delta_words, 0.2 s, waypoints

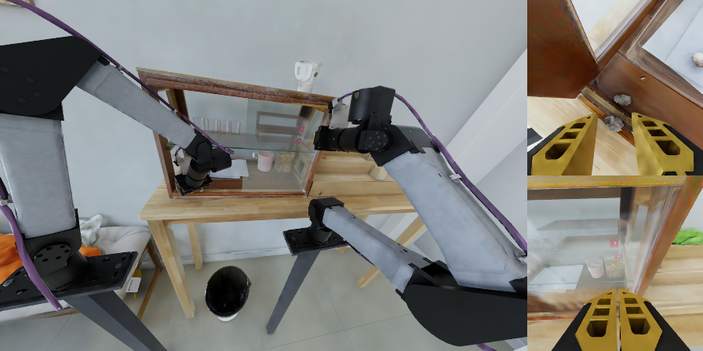R 202 125 484, -14 29 95, 99 0 15, 0. L -234 367 455, -43 81 41, 67 -1 74, 39. Camera 409, 7 52 85, 99 -13 0

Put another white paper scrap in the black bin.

R up 1 tipaway 0 L right 1 up 3 near 3 cw 1 open 1
